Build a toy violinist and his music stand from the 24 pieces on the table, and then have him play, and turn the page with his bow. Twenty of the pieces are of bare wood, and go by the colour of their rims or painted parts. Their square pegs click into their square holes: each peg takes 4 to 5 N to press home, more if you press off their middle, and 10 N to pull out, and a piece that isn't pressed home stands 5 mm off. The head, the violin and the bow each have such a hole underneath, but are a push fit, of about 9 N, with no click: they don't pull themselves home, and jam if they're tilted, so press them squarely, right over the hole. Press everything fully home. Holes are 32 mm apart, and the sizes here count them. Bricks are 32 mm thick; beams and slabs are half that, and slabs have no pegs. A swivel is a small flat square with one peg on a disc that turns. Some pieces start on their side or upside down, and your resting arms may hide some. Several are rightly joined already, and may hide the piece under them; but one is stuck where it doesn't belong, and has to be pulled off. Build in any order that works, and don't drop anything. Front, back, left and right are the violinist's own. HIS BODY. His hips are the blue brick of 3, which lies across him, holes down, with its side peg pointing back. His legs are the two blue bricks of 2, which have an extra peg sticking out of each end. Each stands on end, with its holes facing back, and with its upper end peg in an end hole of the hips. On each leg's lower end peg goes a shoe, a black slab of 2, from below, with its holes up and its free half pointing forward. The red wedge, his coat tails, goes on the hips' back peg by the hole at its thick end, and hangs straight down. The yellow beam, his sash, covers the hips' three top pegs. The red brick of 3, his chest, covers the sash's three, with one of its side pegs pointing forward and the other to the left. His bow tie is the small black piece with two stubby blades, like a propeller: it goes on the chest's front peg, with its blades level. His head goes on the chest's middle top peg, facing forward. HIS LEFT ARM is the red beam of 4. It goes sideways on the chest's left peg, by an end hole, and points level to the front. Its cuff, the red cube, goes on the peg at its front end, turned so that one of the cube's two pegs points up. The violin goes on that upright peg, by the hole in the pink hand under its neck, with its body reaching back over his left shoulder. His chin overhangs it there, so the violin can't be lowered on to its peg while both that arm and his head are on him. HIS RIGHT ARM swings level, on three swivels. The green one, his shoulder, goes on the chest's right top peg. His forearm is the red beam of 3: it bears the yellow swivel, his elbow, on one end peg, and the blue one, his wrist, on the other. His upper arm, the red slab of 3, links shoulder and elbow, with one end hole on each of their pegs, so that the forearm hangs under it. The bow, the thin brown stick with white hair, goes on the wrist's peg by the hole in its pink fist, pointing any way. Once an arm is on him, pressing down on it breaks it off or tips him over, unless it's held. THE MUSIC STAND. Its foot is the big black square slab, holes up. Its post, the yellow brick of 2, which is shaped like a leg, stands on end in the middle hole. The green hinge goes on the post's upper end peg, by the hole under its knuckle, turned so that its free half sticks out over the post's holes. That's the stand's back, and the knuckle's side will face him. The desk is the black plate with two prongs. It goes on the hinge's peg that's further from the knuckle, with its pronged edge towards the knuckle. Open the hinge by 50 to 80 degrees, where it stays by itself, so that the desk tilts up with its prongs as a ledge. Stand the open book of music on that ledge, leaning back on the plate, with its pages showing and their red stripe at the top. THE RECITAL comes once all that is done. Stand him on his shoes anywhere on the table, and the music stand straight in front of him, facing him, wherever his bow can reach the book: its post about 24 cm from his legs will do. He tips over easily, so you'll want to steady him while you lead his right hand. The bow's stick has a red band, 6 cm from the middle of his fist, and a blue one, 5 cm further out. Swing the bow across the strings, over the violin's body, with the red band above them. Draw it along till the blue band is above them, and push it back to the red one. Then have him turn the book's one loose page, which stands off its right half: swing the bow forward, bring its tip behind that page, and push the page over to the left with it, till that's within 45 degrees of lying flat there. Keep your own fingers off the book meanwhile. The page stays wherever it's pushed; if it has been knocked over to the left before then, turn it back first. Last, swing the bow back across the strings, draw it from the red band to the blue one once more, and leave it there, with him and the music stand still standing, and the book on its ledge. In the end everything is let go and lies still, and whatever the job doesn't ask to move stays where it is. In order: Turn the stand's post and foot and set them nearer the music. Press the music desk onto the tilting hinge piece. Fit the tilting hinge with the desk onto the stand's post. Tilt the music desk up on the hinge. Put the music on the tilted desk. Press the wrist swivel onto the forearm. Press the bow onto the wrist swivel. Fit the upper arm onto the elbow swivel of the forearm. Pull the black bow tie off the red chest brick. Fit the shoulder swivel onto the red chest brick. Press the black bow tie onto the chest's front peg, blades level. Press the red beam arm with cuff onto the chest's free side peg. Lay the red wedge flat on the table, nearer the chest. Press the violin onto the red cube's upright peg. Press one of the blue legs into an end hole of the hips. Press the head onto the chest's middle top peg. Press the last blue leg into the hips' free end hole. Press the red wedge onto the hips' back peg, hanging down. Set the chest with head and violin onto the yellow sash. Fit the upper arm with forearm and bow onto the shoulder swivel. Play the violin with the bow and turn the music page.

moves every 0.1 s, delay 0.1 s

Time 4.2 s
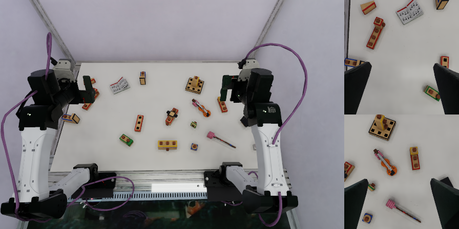C561 R564653368493550586600501507088 L414653365504550587600501495087

R500533522496491499500
R498529532496487499500
R499531541495483499500
R497526532496486499500
R494523533497483500500
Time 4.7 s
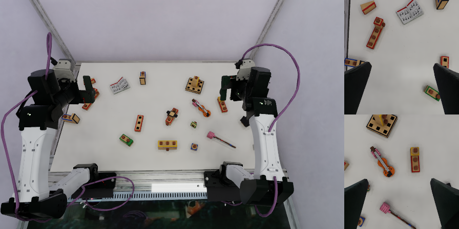C561 R566664376487556582599502515088 L414653365504550587600501495087

R492515535499481500500
R493508538502480501500
R493511545501479501470
R491514545501477501470
R490510539502478501478
